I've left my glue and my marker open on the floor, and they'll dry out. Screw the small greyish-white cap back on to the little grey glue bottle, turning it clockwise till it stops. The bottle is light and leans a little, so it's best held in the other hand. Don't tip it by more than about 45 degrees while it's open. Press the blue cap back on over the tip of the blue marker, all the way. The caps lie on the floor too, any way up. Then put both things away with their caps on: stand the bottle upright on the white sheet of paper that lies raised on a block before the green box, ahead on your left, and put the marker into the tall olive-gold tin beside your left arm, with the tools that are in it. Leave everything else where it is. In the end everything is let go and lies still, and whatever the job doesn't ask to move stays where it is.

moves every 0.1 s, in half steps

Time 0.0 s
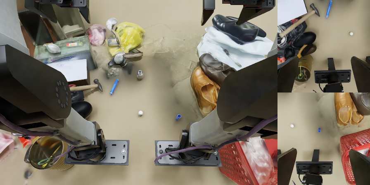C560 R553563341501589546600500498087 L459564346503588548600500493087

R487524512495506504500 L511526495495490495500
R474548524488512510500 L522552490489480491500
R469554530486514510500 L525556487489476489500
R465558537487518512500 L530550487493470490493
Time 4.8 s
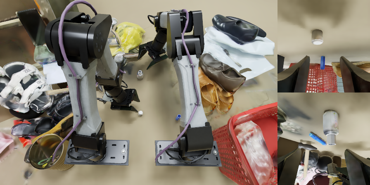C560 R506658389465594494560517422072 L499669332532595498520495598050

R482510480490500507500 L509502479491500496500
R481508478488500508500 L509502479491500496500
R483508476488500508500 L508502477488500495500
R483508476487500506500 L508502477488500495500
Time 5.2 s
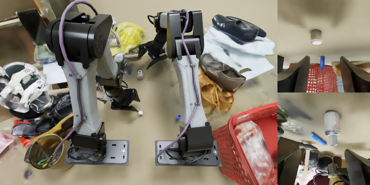C560 R506658390465593494560518422072 L499669332532595498520495598050

R485508477487500506500 L506502477489500497500
R488508479488500503500 L505500482491500498500
R495502483490500503500 L504498484492500500500
R499496490494500500500 L500500485494500500500
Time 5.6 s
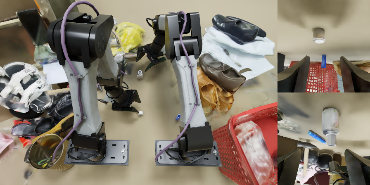C560 R504660387463592490560516422072 L500669330534594495520497598050

R501492496 L499500490
R502494499 L498500494
R501494504 L496500495
R502496508
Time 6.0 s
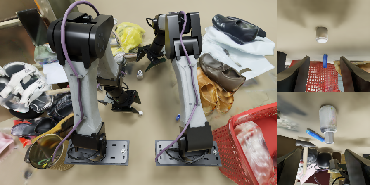C560 R504659386463592488560514421072 L500669329534594494520499598050

R502496506
R501500504
hold
hold
R499528498502496499500 L504516501
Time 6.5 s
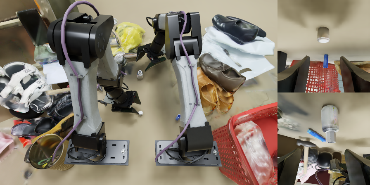C560 R504659387462592489560515421072 L500669329534594493520500598050

R495554497504490501500 L510534499
R497552497504490501500 L508532500
R494562500506488500500 L515532508506500498500
R493556504509486502500 L518526520510498499500
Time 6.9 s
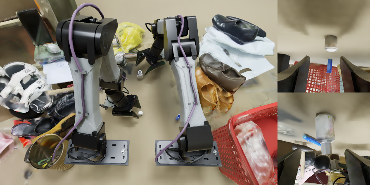C560 R503665385463592486561513422072 L500674325533594489520504598050

R494552508511484503500 L518530520512498499500
R495540512513486503500 L515520523512498499500
R496532514513488503500 L513518525512498499500
R495524518515488502500 L513516523510500499500
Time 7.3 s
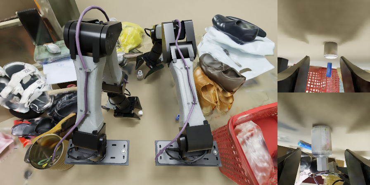C560 R503671383463592484565513425072 L501677325533594490520503598050

R494526516513488503500 L514518519510500497500
R496528514511490501500 L512516520510500497500
R495528512511490501500 L513512525512500497500
R497526511511490501500 L513512525512500499500
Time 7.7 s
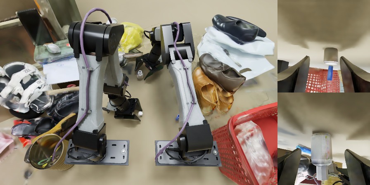C560 R502675383463592484567514427072 L502680324533594490520504598050

R497524513513490503500 L515512525510500499500
R498522515513490503500 L513510523510500497500
R498516515511492501500 L511508526510500497500
R497512513509494502500 L510504528512500497500
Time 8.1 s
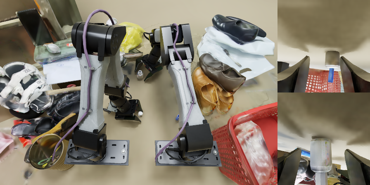C560 R502677384463592485568515428072 L502682324533594489520504598050

R497510513509494502500 L511502530512500497500
R499506511509494502500 L511500530512500497500
R499506511509494502500 L510500528510500497500
R498506509506496500500 L508500523508500498500
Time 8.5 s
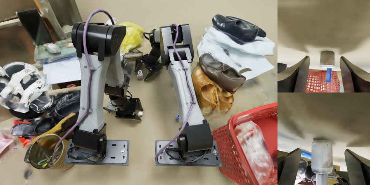C560 R502677384463592486569517430072 L503682326534594492520501598050

R498506507506498500500 L506500515
R499504504 L504502505
L502502499
R503502497
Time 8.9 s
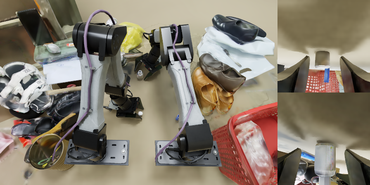C560 R502678386463592489570520431072 L504682327534594494520499598050

R502500493
R502500491
R503498495
R502496499
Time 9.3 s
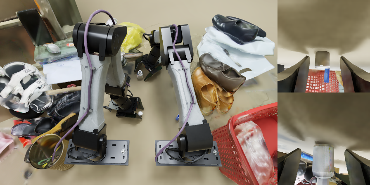C560 R502679385463592488569519431072 L504682327534594494520499598050

R502496499
R502496499
R502496499
R502496499
R502496501
R503496503
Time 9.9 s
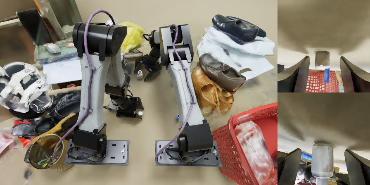C560 R501679384462592487569519431072 L504682327534594494520499598050

R503496503
R503496503
R503496503499500498460 L500498500500500500460
R503496503499500498460 L500498500500500500460
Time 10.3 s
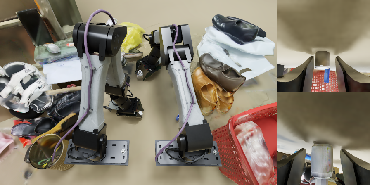C560 R502679384463592487570518431057 L504682327534594494520499598035

R501494504500500500460 L500500500500500500465
R499494504500500500467 L500500500501500502478
R499494504500500500467 L500500500501500502478
R499494504500500500468 L500500500501500502478
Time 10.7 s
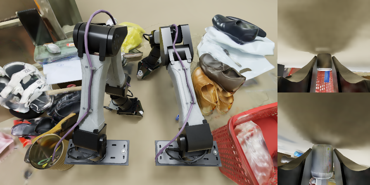C560 R502679384463592487570518431033 L504682327534594493520500598022

R499494502
R495462495496504501490 L492458502501492502490
R490432488494508502490 L488416503501484502490
R475424470492512502490 L472394510501476502490
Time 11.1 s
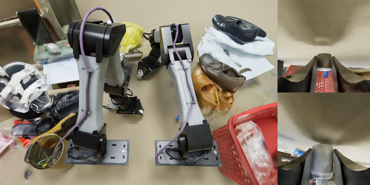C560 R502676383464592486569516429033 L504675328535594496517498598022

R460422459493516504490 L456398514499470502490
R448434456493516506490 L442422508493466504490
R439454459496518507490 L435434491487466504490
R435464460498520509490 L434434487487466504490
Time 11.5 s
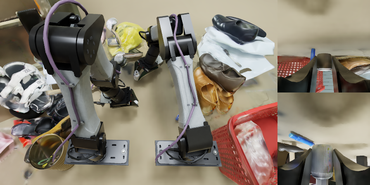C560 R497668373465592481565509425033 L497662333536593504501495600022

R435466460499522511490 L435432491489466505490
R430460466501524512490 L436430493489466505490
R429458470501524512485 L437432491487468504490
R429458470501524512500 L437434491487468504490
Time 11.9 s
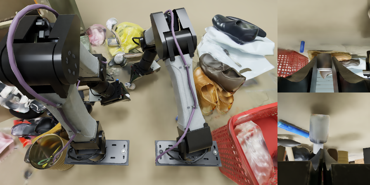C560 R489665364464591479558505419000 L488651335534593509483496599022

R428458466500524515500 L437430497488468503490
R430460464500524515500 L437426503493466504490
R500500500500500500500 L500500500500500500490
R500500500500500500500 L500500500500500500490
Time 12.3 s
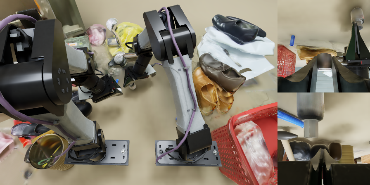C560 R483662358462590480554504416000 L482644337533594512472497596022

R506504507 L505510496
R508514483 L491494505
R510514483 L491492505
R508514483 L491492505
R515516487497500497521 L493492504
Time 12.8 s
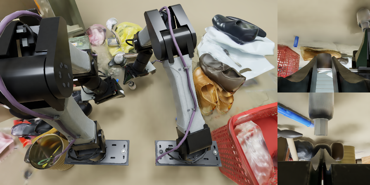C560 R483661360462591481554505416002 L483645336533594511474498597022

R521516494498500494521 L493492504
R523514502500500492537 L495492504
R527512509502500491521 L497492503
R529516513502500491533 L498496501
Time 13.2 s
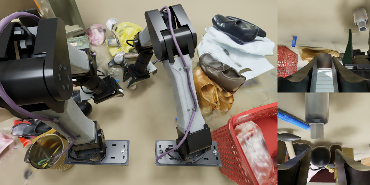C560 R485662360465592482554504416044 L482644337533594513473497596022

R529518515502500491521
R528532517502498493520
R527548515500498494507
R526568509
